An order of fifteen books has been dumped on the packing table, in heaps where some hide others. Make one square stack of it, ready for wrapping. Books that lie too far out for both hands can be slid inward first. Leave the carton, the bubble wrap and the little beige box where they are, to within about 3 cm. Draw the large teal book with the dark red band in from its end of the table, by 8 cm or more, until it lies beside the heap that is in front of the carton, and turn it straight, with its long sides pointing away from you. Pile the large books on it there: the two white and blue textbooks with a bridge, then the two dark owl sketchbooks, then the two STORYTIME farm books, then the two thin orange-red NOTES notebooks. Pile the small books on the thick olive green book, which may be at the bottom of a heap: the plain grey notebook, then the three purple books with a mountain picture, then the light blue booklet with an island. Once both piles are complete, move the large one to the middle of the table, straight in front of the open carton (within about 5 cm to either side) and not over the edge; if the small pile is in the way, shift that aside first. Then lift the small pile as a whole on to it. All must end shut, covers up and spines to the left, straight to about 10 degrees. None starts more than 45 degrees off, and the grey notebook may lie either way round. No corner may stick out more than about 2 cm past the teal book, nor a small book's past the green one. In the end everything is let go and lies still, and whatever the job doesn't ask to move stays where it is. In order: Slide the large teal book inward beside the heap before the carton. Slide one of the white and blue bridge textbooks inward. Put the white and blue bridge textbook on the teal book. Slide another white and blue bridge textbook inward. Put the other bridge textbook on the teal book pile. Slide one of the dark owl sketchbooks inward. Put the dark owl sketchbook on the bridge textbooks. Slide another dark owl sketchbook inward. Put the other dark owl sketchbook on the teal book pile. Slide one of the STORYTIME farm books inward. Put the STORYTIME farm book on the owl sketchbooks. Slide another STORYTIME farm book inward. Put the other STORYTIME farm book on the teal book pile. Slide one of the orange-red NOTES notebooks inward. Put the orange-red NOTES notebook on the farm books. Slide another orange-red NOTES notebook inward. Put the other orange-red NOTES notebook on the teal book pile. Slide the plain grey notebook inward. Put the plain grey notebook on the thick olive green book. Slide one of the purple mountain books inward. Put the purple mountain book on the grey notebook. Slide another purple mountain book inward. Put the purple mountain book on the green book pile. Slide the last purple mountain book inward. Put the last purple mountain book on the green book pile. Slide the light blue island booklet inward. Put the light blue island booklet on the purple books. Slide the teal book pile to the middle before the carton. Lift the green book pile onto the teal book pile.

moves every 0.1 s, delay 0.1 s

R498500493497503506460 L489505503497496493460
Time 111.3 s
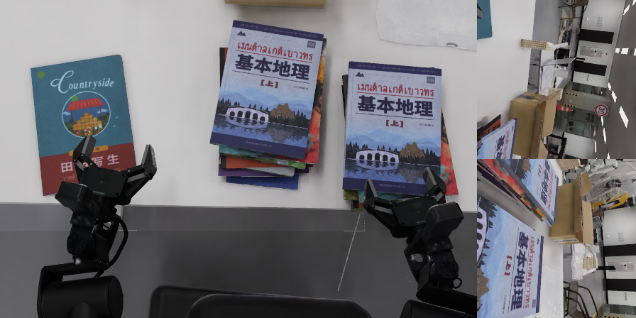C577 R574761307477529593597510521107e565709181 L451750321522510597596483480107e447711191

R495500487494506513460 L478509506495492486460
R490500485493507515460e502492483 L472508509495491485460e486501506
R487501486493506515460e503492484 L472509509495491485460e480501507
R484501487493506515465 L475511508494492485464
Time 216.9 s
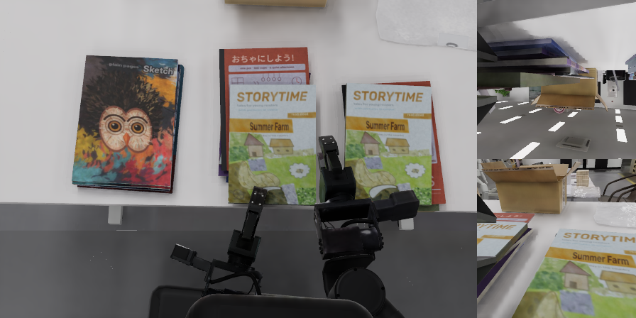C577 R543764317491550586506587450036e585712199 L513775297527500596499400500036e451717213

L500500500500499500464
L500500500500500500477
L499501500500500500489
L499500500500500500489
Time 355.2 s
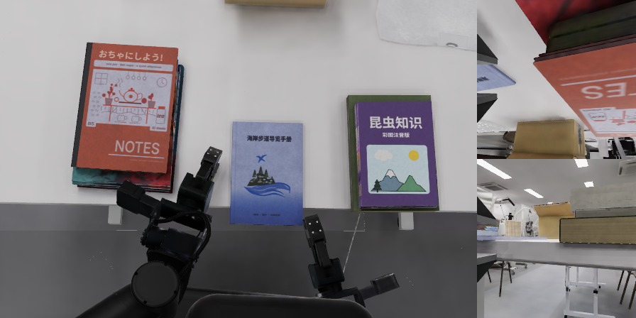C577 R538786285475500597501600500031e577713196 L491775314530549582516413547031e424712215

R485500501
R488500501
R487500501
R485499501
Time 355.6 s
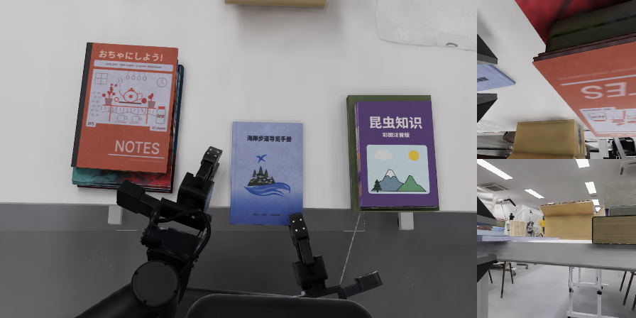C577 R529786286475500597500600500031e571714197 L491775314530549582516413547031e424712215

R489500501
R492500501
R493500501
R492500500e500501507
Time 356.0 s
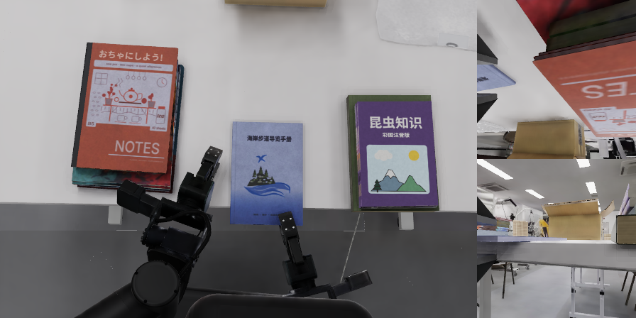C577 R525786286475500597500600500031e568715198 L491775314530549582516413547031e424712215

R492499500e500501508
R491498501
R497499501
hold
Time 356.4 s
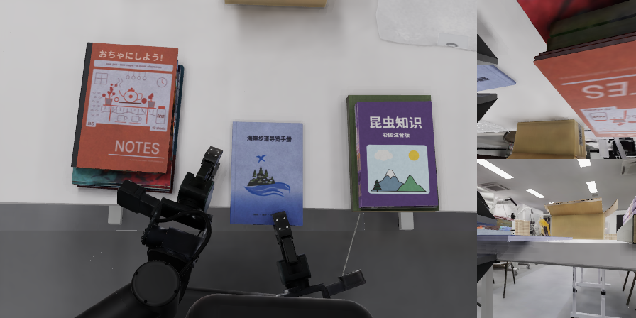C577 R522786287475500597500600500031e567715200 L491775314530549581516413547031e424712215

hold
hold
R500499500500500500469
R500499500500500500469
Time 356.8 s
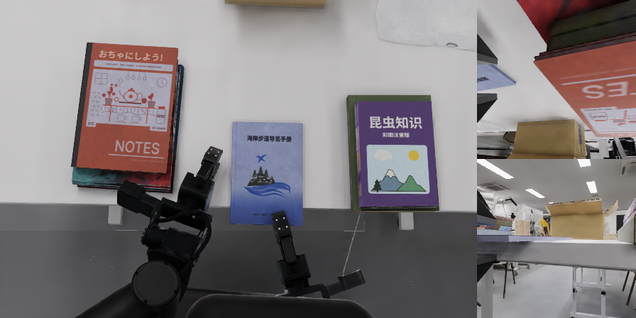C577 R522786287475500597500600500025e567715200 L491775314530549581516413547031e424712215

R500500500500500500481
R501501499500500500495
R501501499500500500495
R500501500500500500495
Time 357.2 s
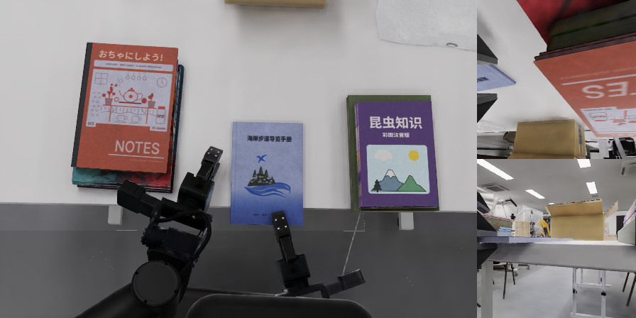C577 R522786287475500597500600500006e567715200 L491775314530549581516413547031e424712215

R500500500
R500499500
R514479498
R527460496
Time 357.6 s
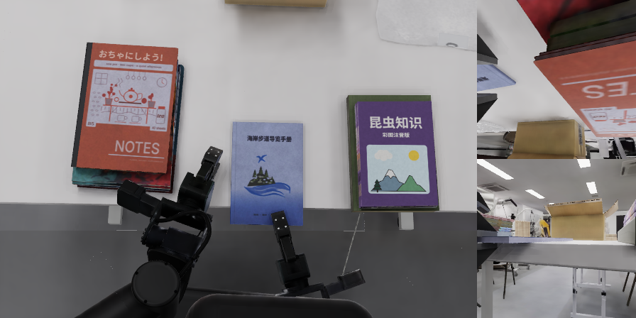C577 R523784287475500597500600500006e569714199 L491775314530549581516413547031e424712215

R534464494
R532475495
R532481496
R522487497
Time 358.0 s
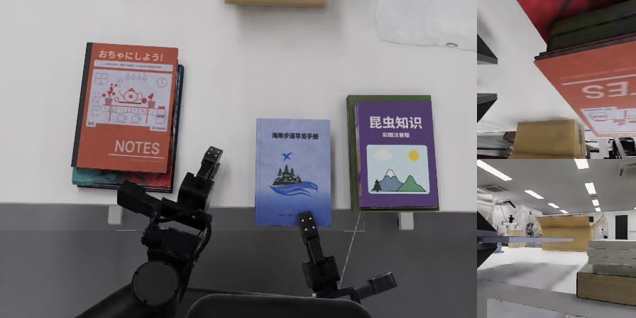C577 R535772285475500597500600500006e586709190 L491775314530549581516413547031e424712215

R523489498
R529487498
R536487499501499500495
R524490499
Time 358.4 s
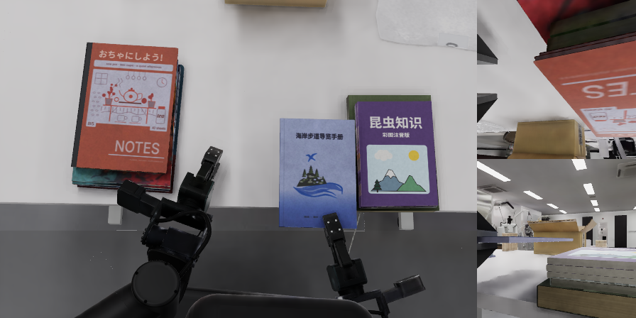C577 R547768284475500597500600500006e595705188 L491775314530549581516413547031e424712215

R524492500
R529492499
R537492500
R525493500
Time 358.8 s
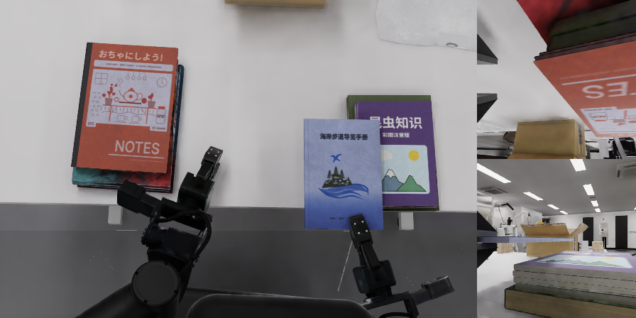C577 R558765283474500597500600500005e603700187 L491775314530549581516413547031e424712215

R525496502
R530498503
R538500504e512490500
R526500503e507493498
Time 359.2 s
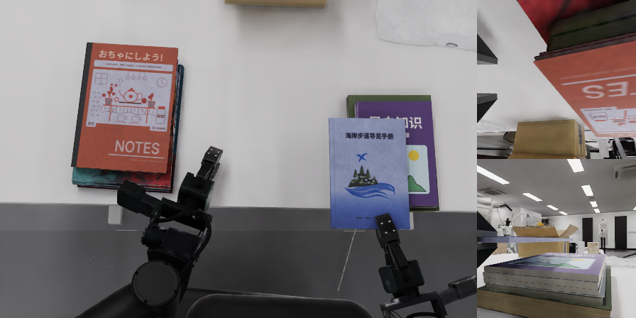C577 R570765283474500597499600500005e609696187 L491775314530549581516413547031e424712215

R521504505500500499496
R518507506
R519507509
R515505508
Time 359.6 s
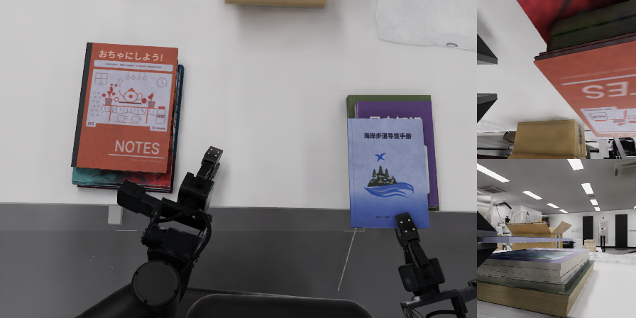C577 R579767284474501596500600499005e611694189 L491775314530549581516413547031e424712215

R512503507
R509502506
R507501506
R506501505
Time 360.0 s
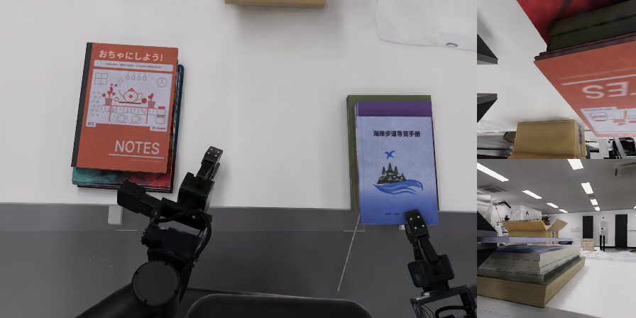C577 R584770286473501596500600499005e611695191 L491775314530549581516413547031e424712215

R504500504
R501502502
R499504502
R498505501
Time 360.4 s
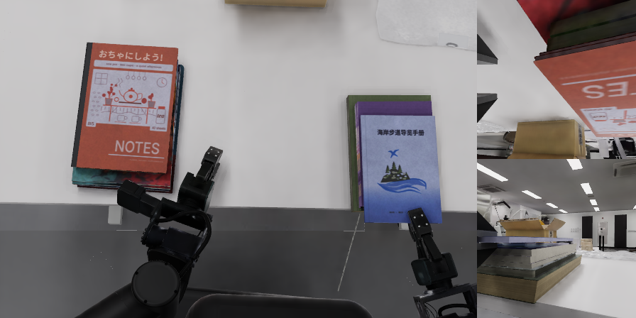C577 R585771286474501597500600499005e611696192 L491775314530549581516413547031e424712215

R499501502
hold
hold
hold
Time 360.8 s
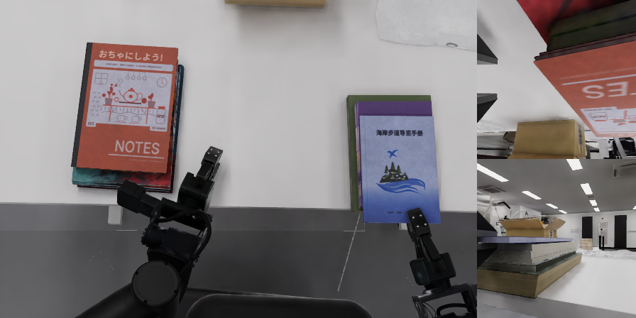C577 R585772287474500597500600500006e610697192 L491775314530549581516413547031e424712215

R500499494501499500525
R500499487501499500525
R499499474496504499519
R496497465493509499505
R493496464493509500500
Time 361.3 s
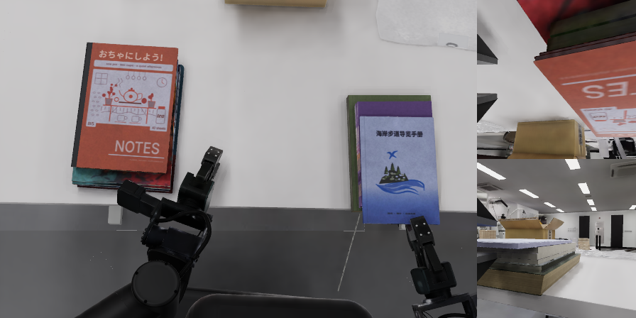C577 R585771282476501597502600499029e611695190 L491775314530549581516413547031e424712215

R494496481493509500500
R494495497493510499500
R493493504494511500500
R491493504494511500500
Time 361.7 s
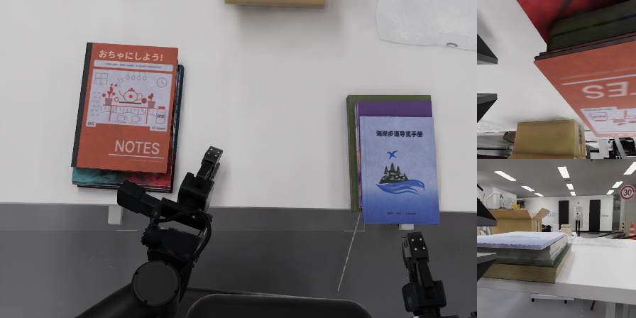C577 R583770275492513599502599487029e609692180 L491775314530549581516413547031e424712215

R494495511496506500500
R496497518
R500498521e494507504
R499499519e493507503
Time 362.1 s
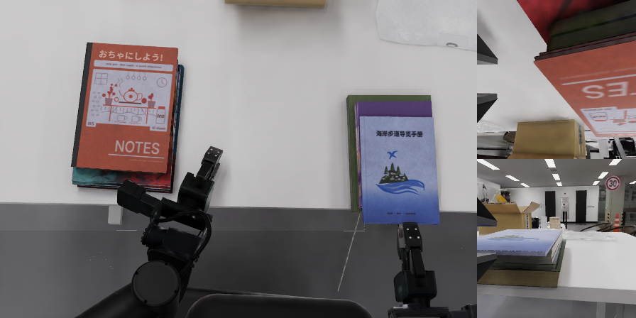C577 R581768280499518598501598482029e607693180 L491775314530549581516413547031e424712215

R501500514
R500499512
R500499510
R500500508
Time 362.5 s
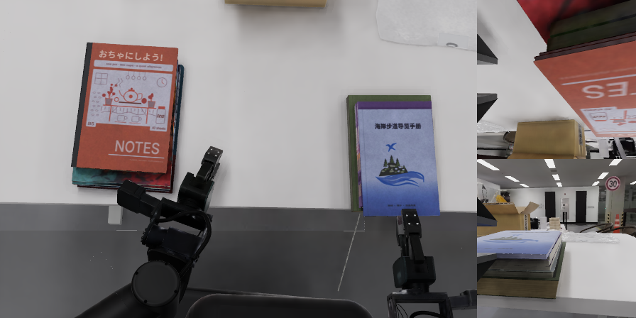C577 R581768286499517598500598483029e605696181 L491775314530549581516413547031e424712215

R500500508
R500500508
R499500508
R499500505
